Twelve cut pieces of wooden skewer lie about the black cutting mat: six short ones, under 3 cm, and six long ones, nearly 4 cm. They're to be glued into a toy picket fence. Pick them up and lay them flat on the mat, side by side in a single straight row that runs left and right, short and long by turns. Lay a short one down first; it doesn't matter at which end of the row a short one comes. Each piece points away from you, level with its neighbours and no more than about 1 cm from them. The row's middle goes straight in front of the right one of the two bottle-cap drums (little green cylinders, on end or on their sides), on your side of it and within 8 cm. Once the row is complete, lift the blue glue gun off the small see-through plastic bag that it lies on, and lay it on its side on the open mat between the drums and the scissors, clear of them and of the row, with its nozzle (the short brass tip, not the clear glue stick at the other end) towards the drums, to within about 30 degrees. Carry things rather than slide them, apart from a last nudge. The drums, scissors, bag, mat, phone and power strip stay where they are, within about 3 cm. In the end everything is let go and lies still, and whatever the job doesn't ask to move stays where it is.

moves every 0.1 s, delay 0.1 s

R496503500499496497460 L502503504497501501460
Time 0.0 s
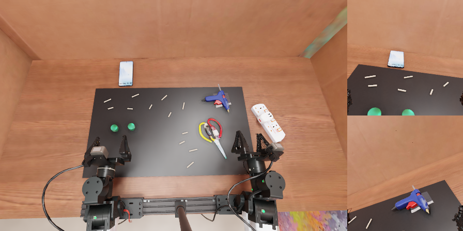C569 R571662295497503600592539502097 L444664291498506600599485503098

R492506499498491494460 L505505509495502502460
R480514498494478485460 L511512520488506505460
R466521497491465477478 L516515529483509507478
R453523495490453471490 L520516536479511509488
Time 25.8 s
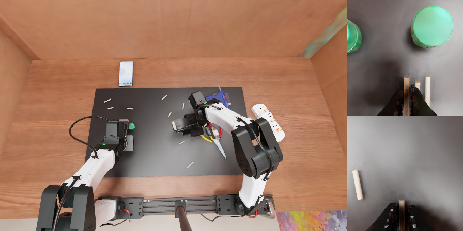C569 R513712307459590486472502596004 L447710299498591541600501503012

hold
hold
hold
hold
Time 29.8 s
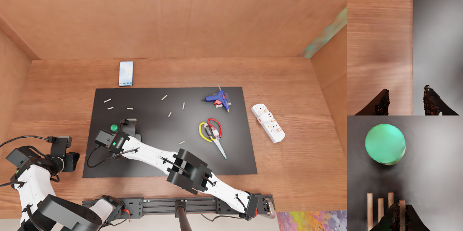C569 R455709300501591542600498501004 L398695276500591541600499502030

hold
hold
R500500500500500500514
R500501500500500500506
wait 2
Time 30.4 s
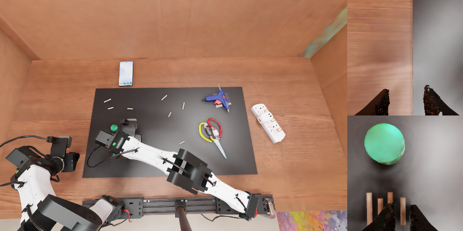C569 R455709300501591542600498501008 L398695276500591541600499502030

hold
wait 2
R496476502502500505500 L505493506500496500500
R491452504504500510500 L509485511500492500500
R498454508504501510500 L520485527500481501500
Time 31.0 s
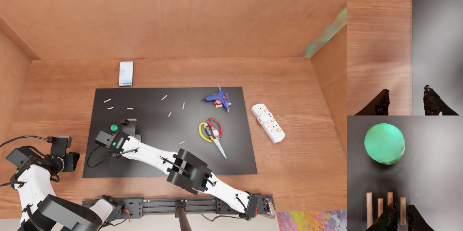C569 R454708300500591542600499501008 L400693279500592540600498505030

R505457512504501509500 L527487540501472502500
R526469524502503505528 L533494546500462501500
R546484534500504501528 L536503541498454498500
R561489544499506499513 L535506539498449498500
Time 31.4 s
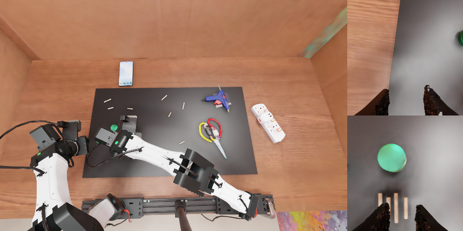C569 R459702305497590544600504498035 L412690295491591541597500522030

R565486546499505500500 L529504541498447500500
R561482542499504501500 L524498546501446503500
R558482539499502501500 L523495548503446505500
R558484539498502501500 L524496548504446505500
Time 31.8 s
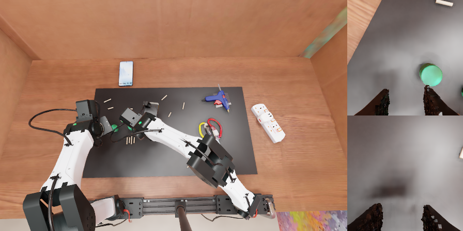C569 R481702321505590544599501488035 L427692310478594528580501560030

R559486538498502500500 L525495549505447506500
R559487538498501501500 L527498552506449507500
R558486538499501501500 L529502553508450507500
R552490533499500501500 L527515548509455507500
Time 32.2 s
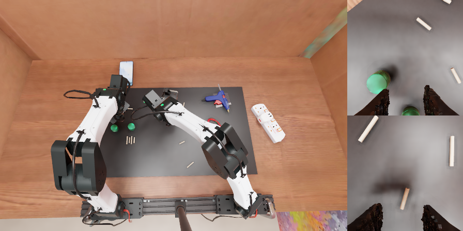C569 R501702335510591541598497481035 L438692328466593511546507588030

R545495529499500501500 L524525542509460507500
R531503519 L516531529507470506500
R520511511499498502500 L510533520506477506500
R511519504498497502500 L502527509505486505500
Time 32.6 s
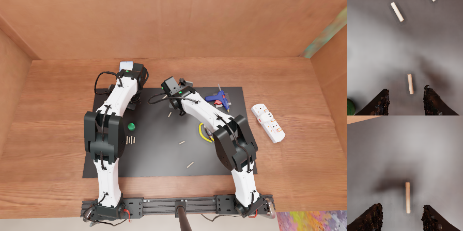C569 R514703345512590542597498477035 L445703340462593502515504599030

R506524501497497501500 L497524504504492505500
R504526499496497501500 L495518500502496506500
R505526496496498500500 L493520495500498506500
R506520496496498501500 L493520493498499506500
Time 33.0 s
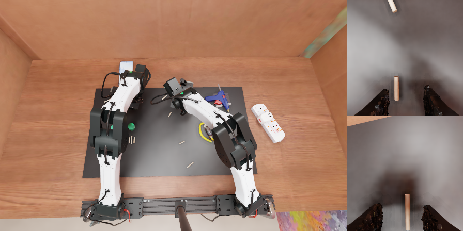C569 R513708346511590542598498479035 L446707342462592503509500600030

R505515496497498501500 L495517492498500506500
R505511496497498501500 L496513493498500506500
R505510495497499501500 L496510493498500506500
R505509495497499501500 L495509493498500506500
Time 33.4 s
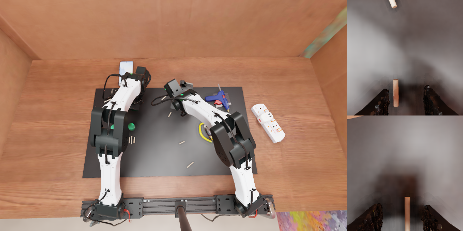C569 R514710346510590543598499479035 L445710342462592503509500600030

R505509495497499501500 L495509493498500506500
R505509495497499501500 L496508493498500506500
R505508496497499501500 L496509493498500506500
R504506497497499501500 L496507495499499505500
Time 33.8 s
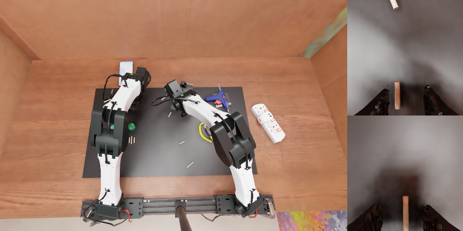C569 R515712345510591541598498479035 L444711341459591501508502600030

R502503499 L498504497499500503500
R500502499
R501502499
R501501499
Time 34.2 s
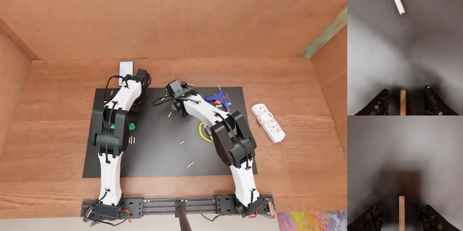C569 R515712345510591541598498480035 L443712340457590501508503600030

R501502499
R501501499
R501501499
R501502499
R501501499
R501501499
R501502499
R501501499 L500500500500500500470
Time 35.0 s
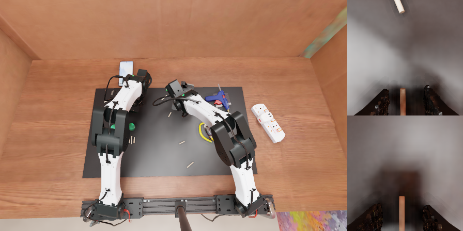C569 R515712345510591541598498480035 L444712340457590501509503600030

R501502499 L500500500500500500470
R501501499 L500500500500500500491
R501502499
R501501499
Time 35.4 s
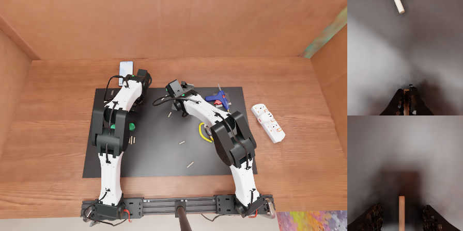C569 R515712345510591541598498480035 L444712340457590501509503600004

R501501499
R501502499 L501476506506500499497
R501501499 L502452512513500497497
R501501499 L501439507512505498497
R501502499 L501429502511510498497
R501501499 L499442485507524499497
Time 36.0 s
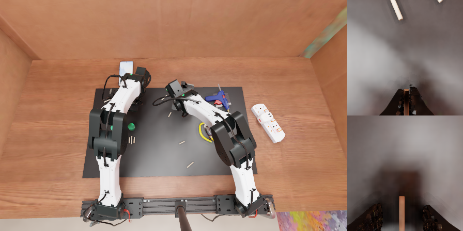C569 R515712345510591541598498480035 L444701341458590509511495599004

R501501499 L497460469502537501497
R501501499 L495475457497548503497
R501501499 L495482455496554503497
R501501499 L496486454495557503497
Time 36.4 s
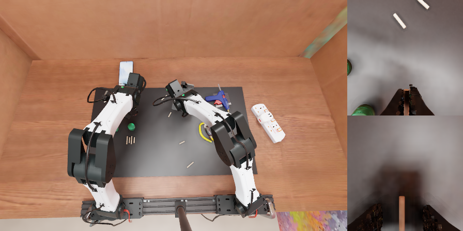C569 R515712345510591541598499480035 L444694328465590527548493587004

R501501499 L494488453495558504497
R501502499 L496490454496559504497
R501501499 L499493455497560504497
R501501499 L501505462498555503497
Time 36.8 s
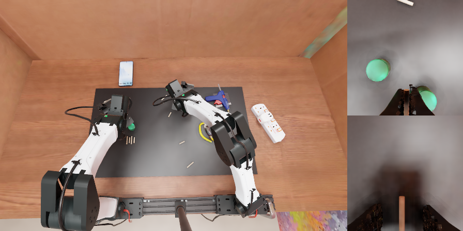C569 R515712345510591541598499480035 L440694309481591537589500545004

R501501499 L503516468499551502497
R501501499 L505525477499540501497
R501501499 L506526484500531500497
R501501499 L510520495502520499497
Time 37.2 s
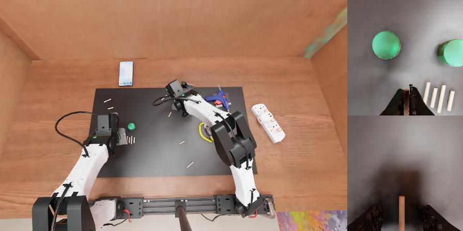C569 R515712345510591541598499480035 L440703300493592539599503513004

R501501499 L512517499502512498497
R501501499 L512514501501507498497
R501501499 L511511501501504498497
R501501499 L510506502501503498497
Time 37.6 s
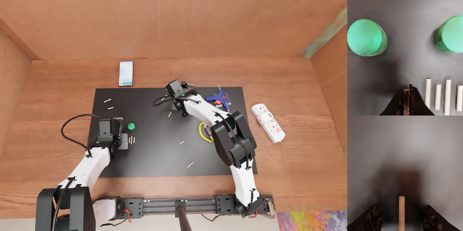C569 R515712345510591541598499480035 L442709300495592539600503505004

R501501499 L508503502501502498497
R501501499 L506500502502501498497
R501501499 L504498503502501498497
R501501499 L503497503
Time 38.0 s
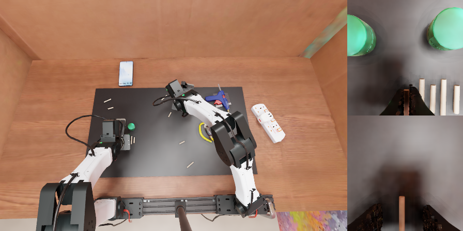C569 R515712345510591541598499480035 L443711299496592539600503503004

R501501499 L503496504
R501501499 L503496504502501498497
R501501499 L503497504
R501501499 L503497504
R501501499 L502497502
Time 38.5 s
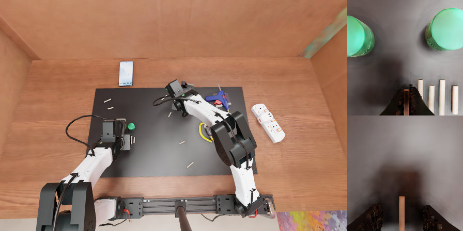C569 R515712345510591541598499480035 L444710300497592540600502503004

R501501499 L501497502
R501501499 L500498502
R501501499 L500498502
R501501499 L500498501
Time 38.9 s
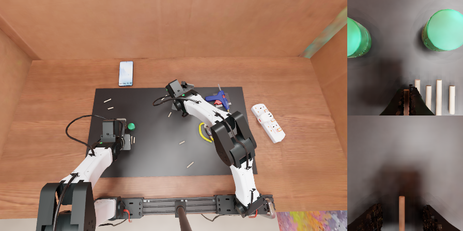C569 R515712345510591541598499480035 L444710300498592540600501502004

R501501499 L499498501
R501501499 L499498502
R501501499 L500498501
R501501499 L500498501
R501501499 L500498501
R501501499 L499498501
R501501499
R501501499
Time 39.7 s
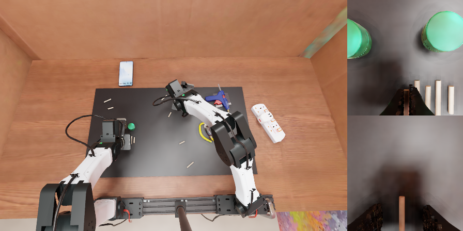C569 R515712345509591541598499480035 L444710300498591541600501502004

R501501499
R501502499
R501503499
R501503499499500500464 L500500501500500500514
R501503499499500500464 L500500500500500500506
R504503498499501498488
R504503498
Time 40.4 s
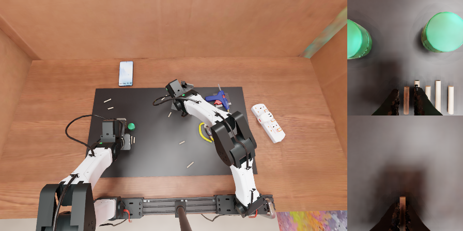C569 R514712346507591541598501481004 L444710300498591541600501502008

R504503498
R504503498
R504503498
R500478504505500501497 L500478509509500500500
R497454509510500504497 L500457517517500500500
R491451502509500504497 L493453510514500500500
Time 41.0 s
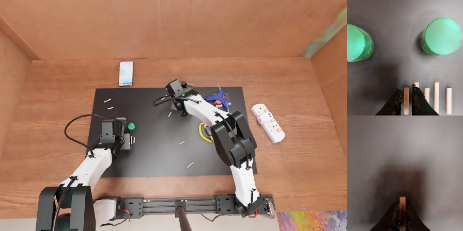C569 R514711345508591541598500481004 L444701303498586551600501503008

R483449498508499504497 L487464499506500500500
R464456483507497503497 L468483484498500500522
R444463468507495503497 L454491477496501500522
R429465458507493504497 L445496472496503500512
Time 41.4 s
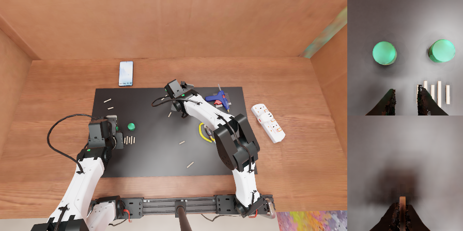C569 R509707338509592539599498484004 L434696298496587550600500508029

R427465454507494504497 L445496471496506500500
R430465456507496505497 L445495471497509500500
R428463460507497506497 L445495472497510501500
R425466461507497507497 L452498476497511500500
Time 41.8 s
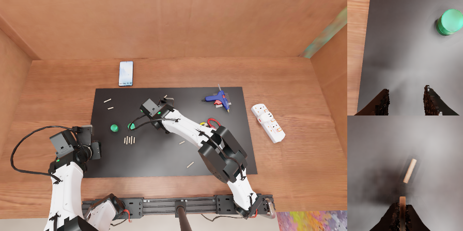C569 R489704319507592538600494495004 L413695286495590544599500512030

R425475458505497506497 L459500479497511500500
R434486460504498505497 L472500486499510500500
R440489465504499505497 L481500491500509500500
R455494478504500506497 L492500497500507499500
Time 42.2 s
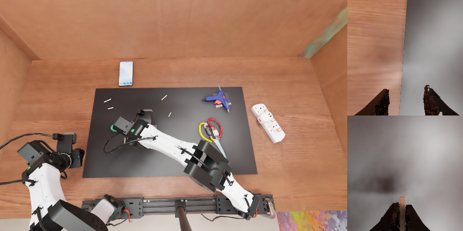C569 R469703304506592538600493502004 L401694279497591541600501507030

R465500487505501506497 L497501500500505499500
R474504496505502506497 L500501501500503498500
R475505500505502506497 L501502500500502498500
R475500502505501507497 L501502501
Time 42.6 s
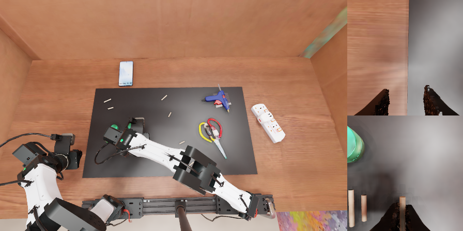C569 R464710300507592537600492502004 L400694279497591541600502503030

R475495502505500507497 L501502500
R476490503505500507497
R477491502505500507497
R480491501504500506497
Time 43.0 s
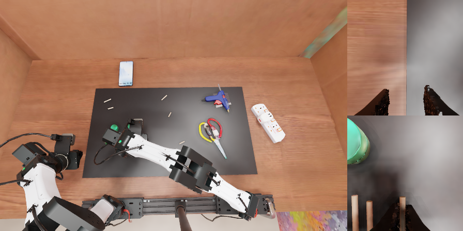C569 R462712301506592539600493501004 L401695279499591541600500502030

R482491500504500506497
R483491499503500505497
R484491499503500505497
R484491499503500505497
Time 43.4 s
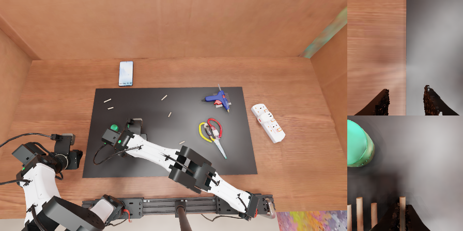C569 R461712301505592539600494501004 L401695279499591541600500502030

R485491498503500505497
R487491498503500505497
R490491500502500504497
R494492502
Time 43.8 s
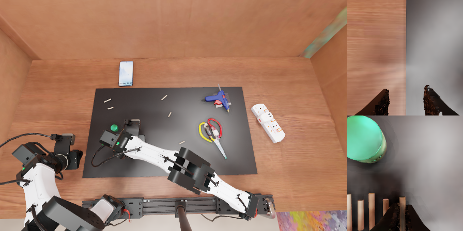C569 R458711300503591541600497501004 L401695279499591541600500502030

R497493503
R500496502
R501498502
R501498502
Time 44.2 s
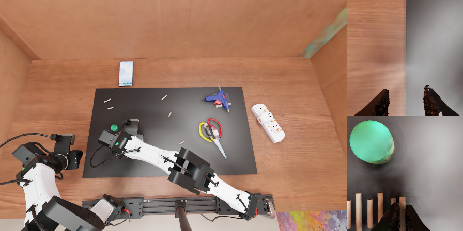C569 R457711300501591541600498501004 L401695279499591541600500502030

R501498501
R501498501
R501498501
R501498501
R501498501
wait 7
R500499499500499500514
R500498500500499500506
R500497500
R500497500
R500498500
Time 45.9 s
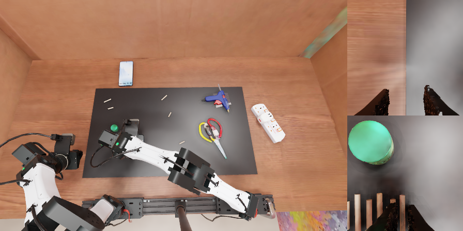C569 R457711300502591541600498501008 L401695279499591541600500502030

R499498500
hold
R495475502502500505500 L506493506500502500500
R490451504505500510500 L513485512500503500500
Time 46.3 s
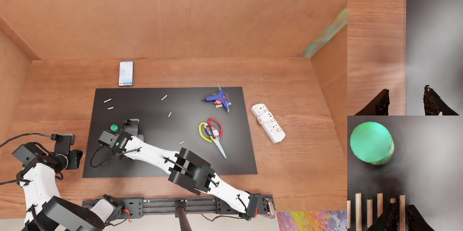C569 R457709300501591542600498502008 L401694278500591541600499502030

R499456503503505509500 L531486528501508500500
R512474501500510506500 L547489543501512502500
R540500496494523502522 L559493550501513502500
R564514493489535500522 L559494553502512502500
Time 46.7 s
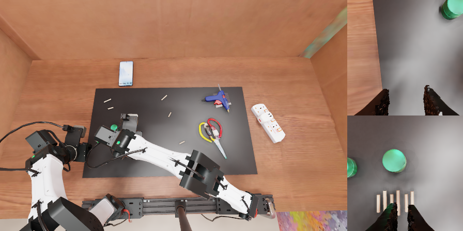C569 R462697300498590543599506491024 L418692292509591540599498483030

R577511494488546502510 L559495554501510502500
R578503494488551506500 L559498553500510501500
R576501491488553507500 L560500553499510501500
R576503488487554507500 L559499553500510502500
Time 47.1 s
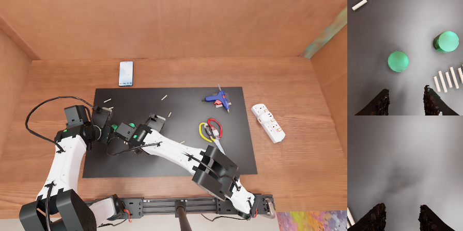C569 R486697299514594532587504451030 L437691308515591538595498468030

R566511488488549506500 L560499554501511502500
R558517487489544506500 L560499554501512502500
R540524487491533504500 L561499555501512502500
R526528488492524503500 L563500554501513502500
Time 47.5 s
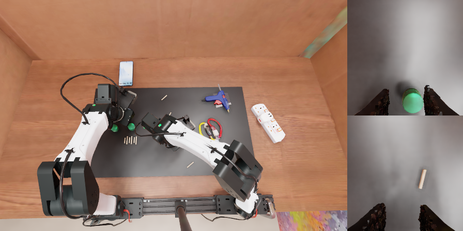C569 R510701297522597514554500416030 L460690330522591535587498451030

R512529493495514503500 L564505551500514502500
R507529494495508502500 L564509551501514502500
R505525495496505501500 L557521545501513502500
R505524496496504499500 L551530539501512502500
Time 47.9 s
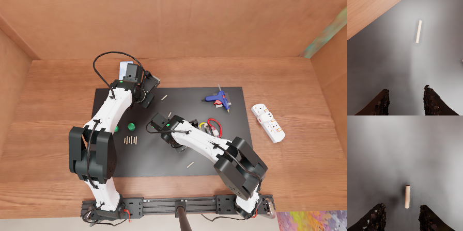C569 R511706297519597513548502412030 L478693347526591533579499439030

R505522494495503498500 L536536525500509502500
R504521494495503498500 L526538516499508502500
R505520493495503498500 L517532509500505502500
R505519493494503498500 L514526508502504501500
